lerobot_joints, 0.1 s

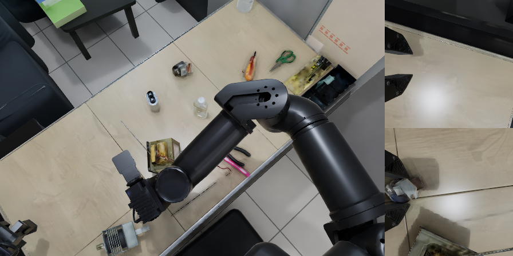R joints 91 -164 -68 -109 -158 -14 -71, 363 50 15, 17 -1 -99, -7 -100 0, 41. L joints -90 74 -89 -102 158 41 74, 443 361 132, 17 6 -98, 32 -95 0, 32. Camera 212 -8 904, 26 -19 -95, -59 -81 0
{"right_j1.pos": 91.3, "right_j2.pos": -164.2, "right_j3.pos": -68.5, "right_j4.pos": -109.1, "right_j5.pos": -158.2, "right_j6.pos": -13.6, "right_j7.pos": -71.0, "right_grip.pos": 40, "left_j1.pos": -90.1, "left_j2.pos": 74.3, "left_j3.pos": -89.4, "left_j4.pos": -102.1, "left_j5.pos": 158.1, "left_j6.pos": 40.9, "left_j7.pos": 74.1, "left_grip.pos": 31}

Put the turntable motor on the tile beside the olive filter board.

{"right_j1.pos": 90.8, "right_j2.pos": -164.0, "right_j3.pos": -68.8, "right_j4.pos": -109.6, "right_j5.pos": -158.7, "right_j6.pos": -13.7, "right_j7.pos": -71.4, "right_grip.pos": 0, "left_j1.pos": -90.1, "left_j2.pos": 74.3, "left_j3.pos": -89.4, "left_j4.pos": -102.1, "left_j5.pos": 158.1, "left_j6.pos": 40.9, "left_j7.pos": 74.1, "left_grip.pos": 31}
